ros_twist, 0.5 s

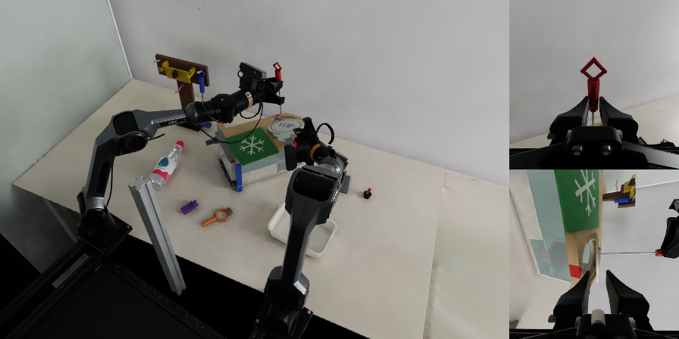R 472 -151 203, 66 68 -33, 23 23 95, 24. L 529 -49 337, 94 -33 -12, -32 -95 3, 17. Camera -352 -370 993, 60 27 -75, 41 -91 0

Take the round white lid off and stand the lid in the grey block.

right_twist: {linear: {x: 0.019, y: 0.021, z: -0.009}, angular: {x: 0.00, y: 0.00, z: 0.00}}
right_gripper: {position: 0.023}
left_twist: {linear: {x: -0.001, y: 0.001, z: 0.000}, angular: {x: 0.01, y: 0.00, z: 0.00}}
left_gripper: {position: 0.000}
